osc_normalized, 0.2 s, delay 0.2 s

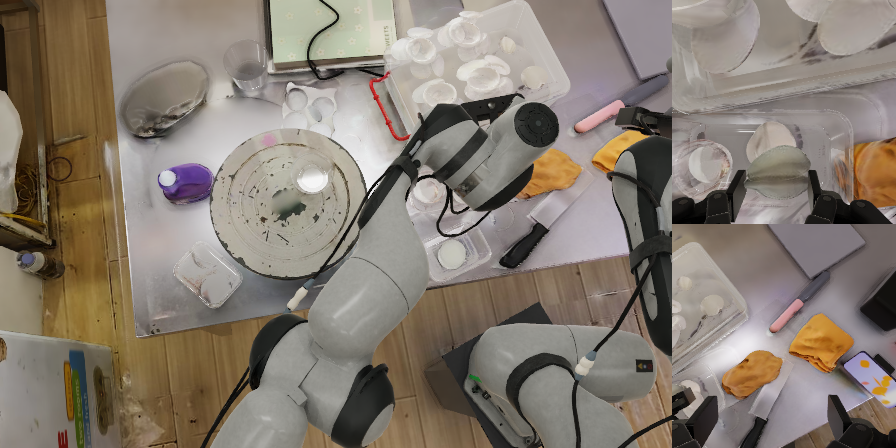R 234 -624 351, 24 -24 -94, -71 -71 0, 89. L 365 -441 97, 15 -6 -99, -29 -96 1, 56. Camera 143 -4 1302, 20 -11 -97, -47 -88 0

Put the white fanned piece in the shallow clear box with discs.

[0.000, 0.000, 0.000, 0.000, 0.000, 0.000, -1.00, 0.000, 0.000, 0.002, 0.000, 0.000, 0.000, -0.21]
